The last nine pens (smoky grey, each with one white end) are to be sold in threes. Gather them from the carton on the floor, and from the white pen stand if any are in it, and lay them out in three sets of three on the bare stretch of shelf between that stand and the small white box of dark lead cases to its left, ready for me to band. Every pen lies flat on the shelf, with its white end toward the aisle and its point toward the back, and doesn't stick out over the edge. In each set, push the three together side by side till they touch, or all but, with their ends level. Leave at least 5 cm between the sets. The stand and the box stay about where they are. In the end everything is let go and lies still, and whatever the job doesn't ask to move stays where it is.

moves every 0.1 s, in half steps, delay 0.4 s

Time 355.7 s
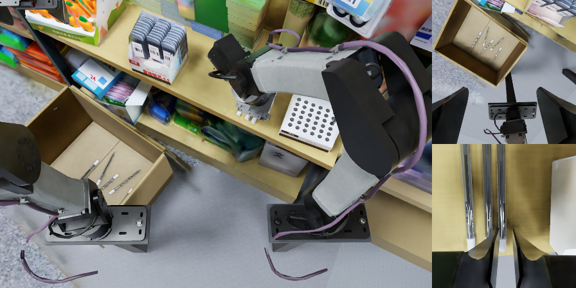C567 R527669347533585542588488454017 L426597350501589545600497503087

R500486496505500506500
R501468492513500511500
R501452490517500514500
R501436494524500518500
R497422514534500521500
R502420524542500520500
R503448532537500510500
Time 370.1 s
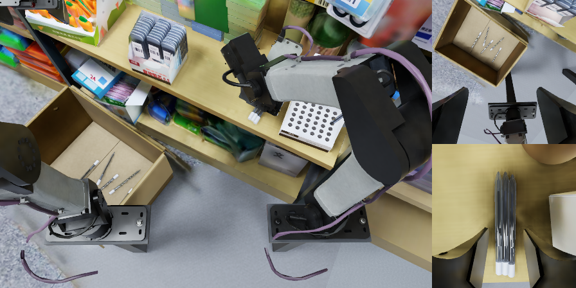C567 R531668356533576557586500450044 L426597350501589545600497502087

R495450509517500510500
R488418497528494515500
R480396482534488519500
R482404462524472502500
R481418452512456483500
R489450453496450464500
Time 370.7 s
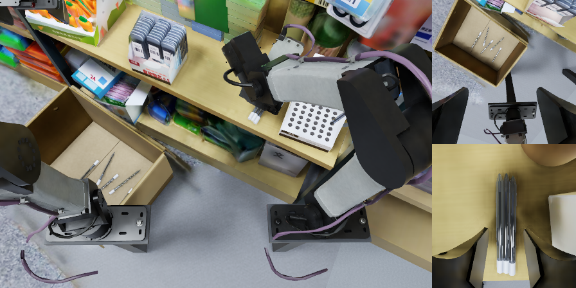C567 R530664357531574559586504450044 L426597350501589545600497502087

R500470456487448453500
R506484459483448447500
R506480463483446447500
R507476469483446449500
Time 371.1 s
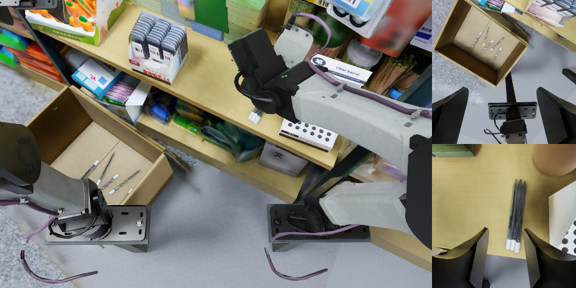C567 R527649354521565573590515460044 L426597350501589545600497502087

R507474473483448449500
R509480473479448450500
R511486473477448448500
R513490473475448448495
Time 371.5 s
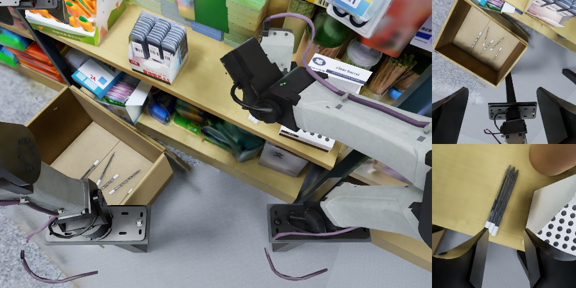C567 R528648346519568571598486487044 L426597350501589545600497502087

R513492473471448447495
R514492475471448447495
R514490475469446449500
R518488476469446451500
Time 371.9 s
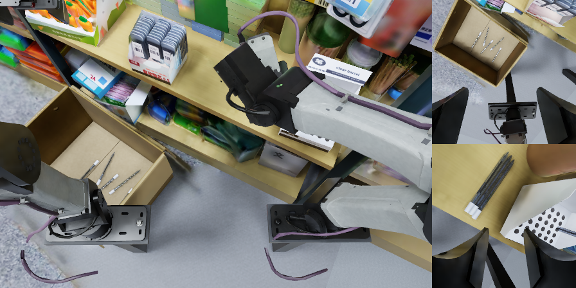C567 R531648341520571567591461514044 L426597350501589545600497502087

R520488478467448451500
R520490480465448451500
R522492482463448451500
R527490485461452450500
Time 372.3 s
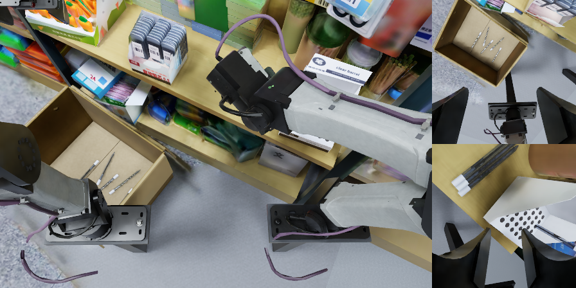C567 R533648337523575562572444541039 L426597350501589545600497502087

R533488489461454450500
R533486493459454450500
R535484492459454450500
R537482492459456448500
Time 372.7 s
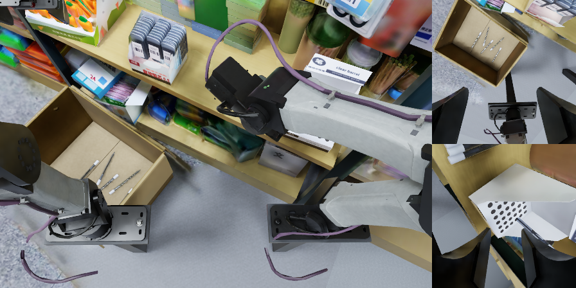C567 R538647335529578556545437563039 L426597350501589545600497502087

R539480490459456448500
R543478490456458446500
R547478487454458444500
R551478491454460446500
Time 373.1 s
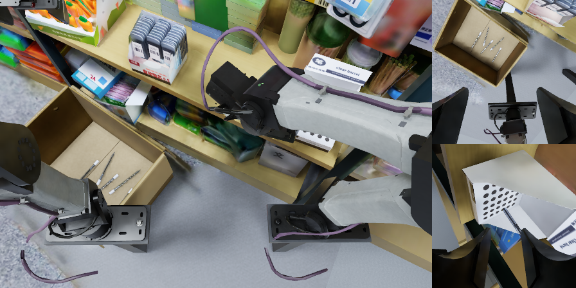C567 R542647333537579548514443581039 L426597350501589545600497502087

R556478493457462448500
R558486500465468455500
R559494506472474461500
R557498506477480470500
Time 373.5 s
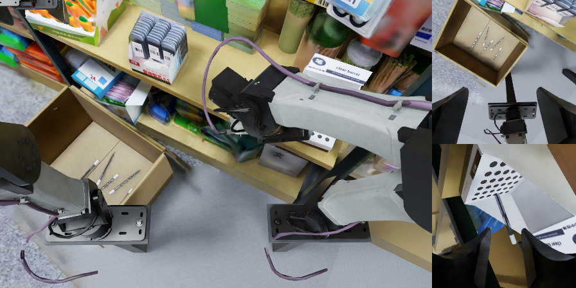C567 R548645332547577542486459590039 L426597350501589545600497502087

R549496511484484479500
R531498505489488489500
R516502496491492495500
R503504494494494499500
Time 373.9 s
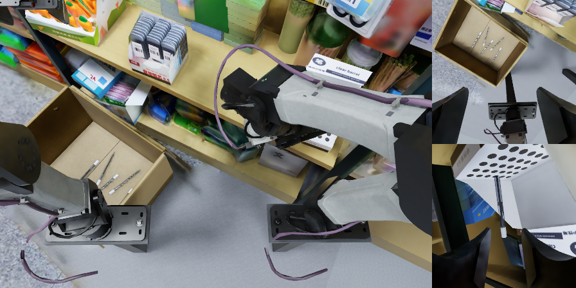C567 R555644333557573538469476592039 L426597350501589545600497502087

R503504494496496500500
R503504494
R501504494
R503504494
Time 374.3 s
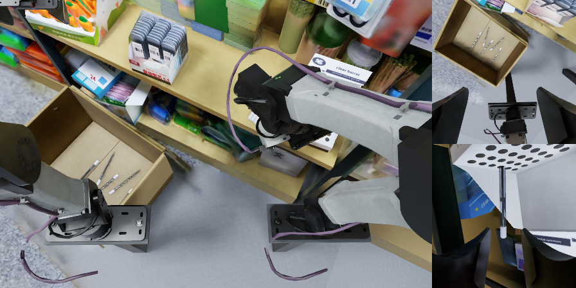C567 R561644334561571535463486592039 L426597350501589545600497502087

R503504494
R503504494
R501504494
R501504494
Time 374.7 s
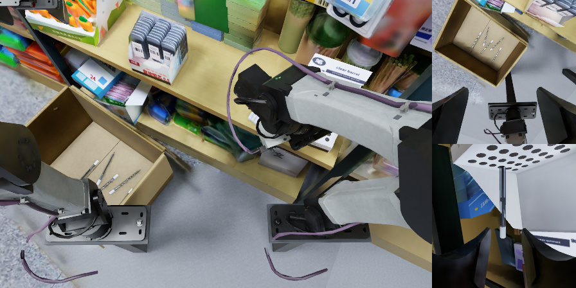C567 R561644334561571535462487592039 L426597350501589545600497502087

R501504494
R501504494
R502504496
R500502496
R500502496
R502502496
R500502496
R500502496
R500502496
R500504496
R512508501
R523512506
R527514509
R523512514
R518510516
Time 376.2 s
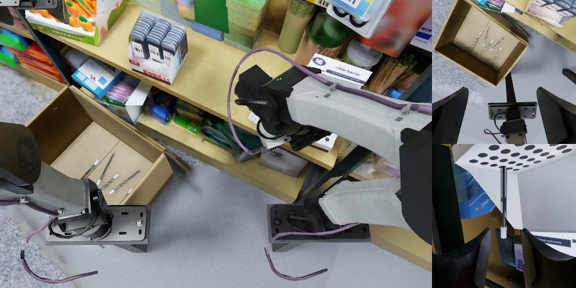C567 R561644334561571535462487592039 L426597350501589545600497502087

R516506517
R514502517
R512502515
R509502513
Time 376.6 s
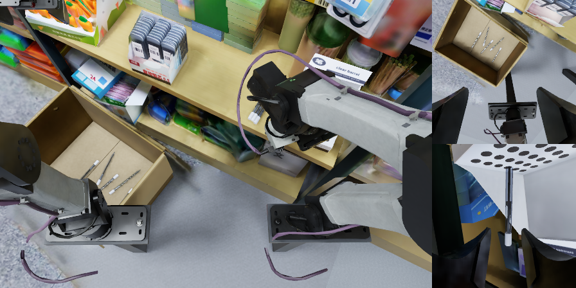C567 R565646334561572533464488592039 L426597350501589545600497502087

R507502511
R503502508
R501502506
R498502504
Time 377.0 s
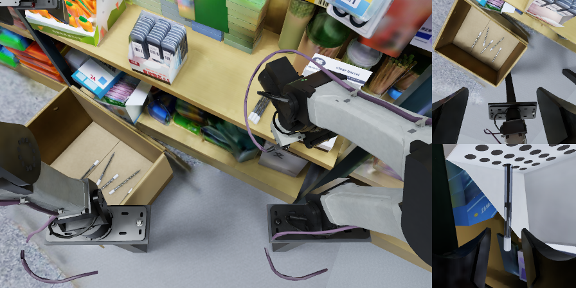C567 R569646336561572534463488592039 L426597350501589545600497502087

R498502502
R498502502
R498502502
R498502502
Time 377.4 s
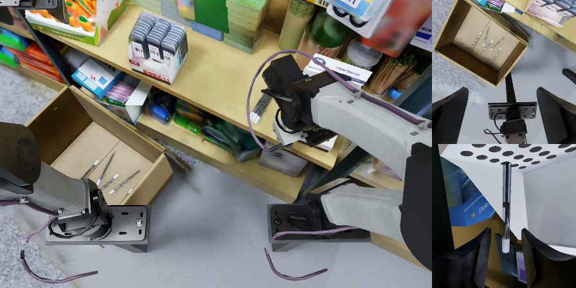C567 R570646337561571534462488592039 L426597350501589545600497502087

R498504502
hold
hold
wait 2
R500502500500500502461
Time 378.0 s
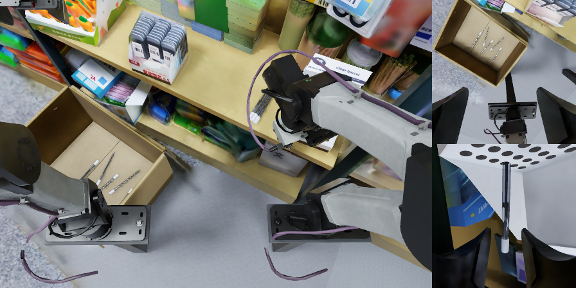C567 R570646337561571535462488592039 L426597350501589545600497502087

R498500500500500502461
R498502500500500502481
R498502500500500502494
R498502500500500502494
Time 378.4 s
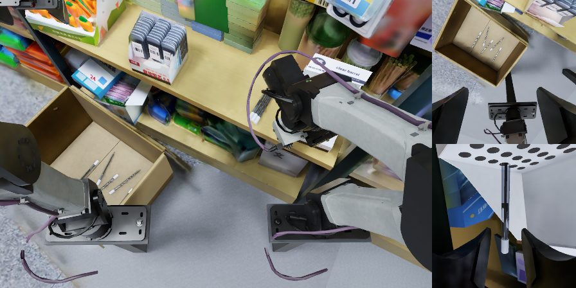C567 R570646337561571535462487592029 L426597350501589545600497502087

R498502500500500502494
R500490500
R502478500
R504472498
R504468496
R504464498
R504460498
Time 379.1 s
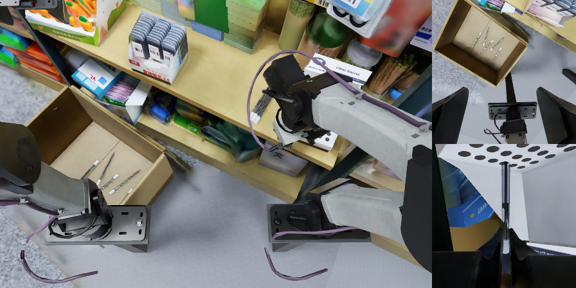C567 R570646337561571535462487592007 L426597350501589545600497502087

R504458498
R504456496494498501494
R504458496494498501494
R504460496492498503494
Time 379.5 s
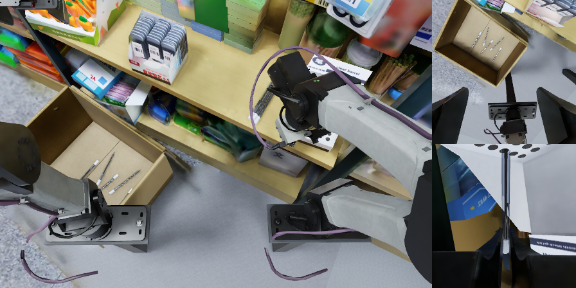C567 R571643336560571537462485591007 L426597350501589545600497502087

R483468494490500505494
R461474494491502507494
R440466484495510515494
R429458473502520522493
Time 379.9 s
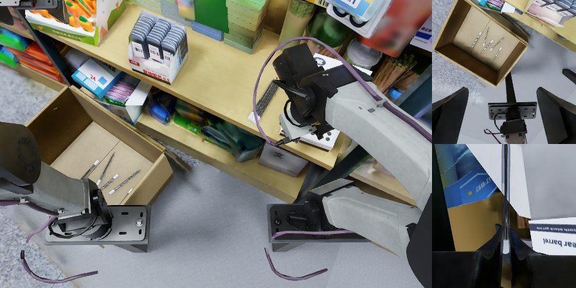C567 R572638336560571537462484591007 L426597350501589545600497502087

R433448456509536531493
R440448444511548535494
R448460437512556539494
R450472437512560541494
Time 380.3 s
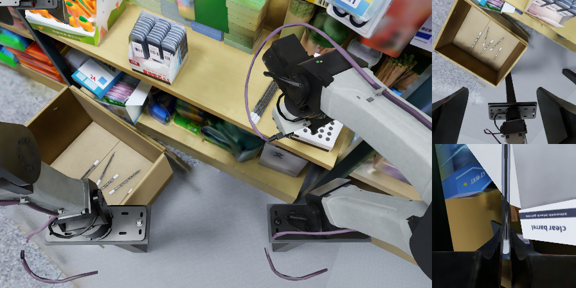C567 R565633337557574537462483591007 L426597350501589545600497502087

R445488453516562545494
R437500470519562546493
R431512489521562548494
R426518501523562548494
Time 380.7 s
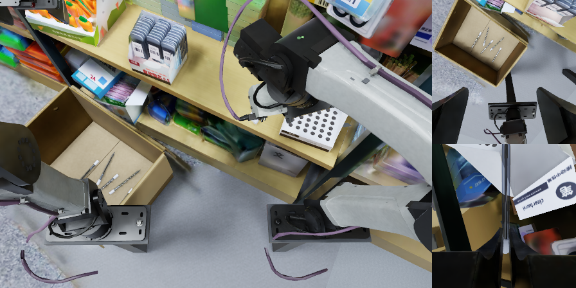C567 R555625334548579538478469593007 L426597350501589545600497502087

R425522513525562550494
R422526524527562550494
R421528532529562551494
R419528538529562551494
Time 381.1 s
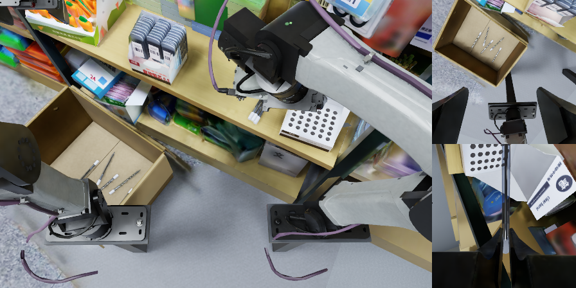C567 R546625331539585535515457589007 L426597350501589545600497502087

R416528544529562551494
R414526549531562551494
R417528550531562551494
R417530550529562551494
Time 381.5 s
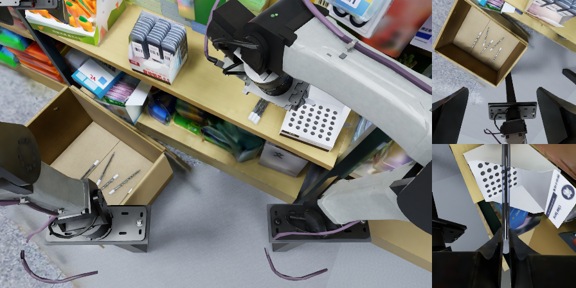C567 R538629333531588536547453575007 L426597350501589545600497502087

R420536548529562547494
R422542548527562546494
R425542550528562543494
R427540551532560541494
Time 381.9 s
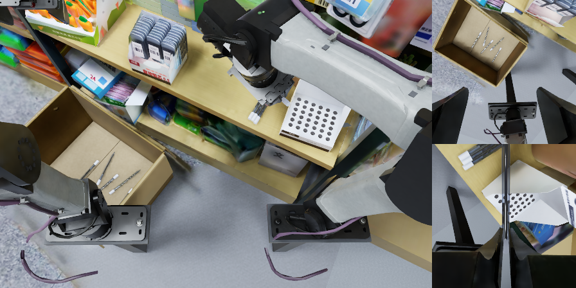C567 R529634338524588540574456552007 L426597350501589545600497502087

R427538555532562543494
R428534561534564543494
R422530568537564545494
R419528572537564547494
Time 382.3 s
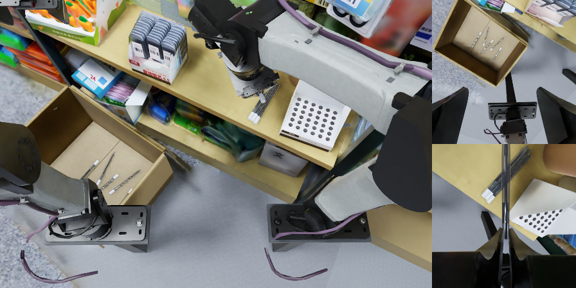C567 R520639344519587546592468523007 L426597350501589545600497502087

R421532572534562543494
R425538572530562541493
R430548565525554534494
R434550563521548528494
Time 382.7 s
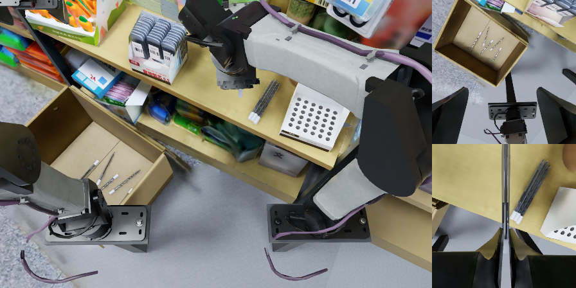C567 R512644352517583553599485491007 L426597350501589545600497502087

R443540552518536518493
R452532543515526513494
R466516525509514509493
R475506514505508506494
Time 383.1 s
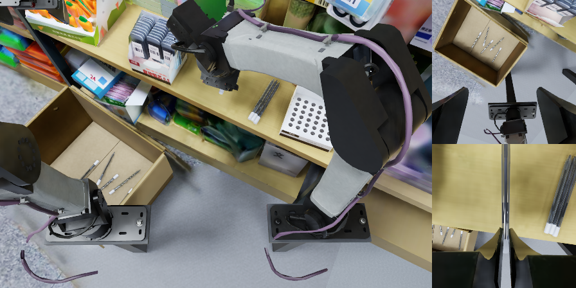C567 R504653358520581555594501465007 L426597350501589545600497502087

R477498512504504504493
R477498512504504504493
R479498512
R479500512
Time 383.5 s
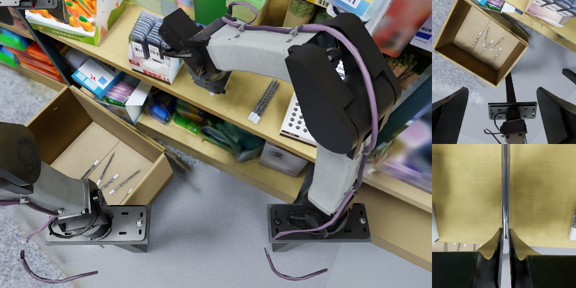C567 R501660361523581554589505455007 L426597350501589545600497502087

R481500512
R481500512
R481500510
R481500510
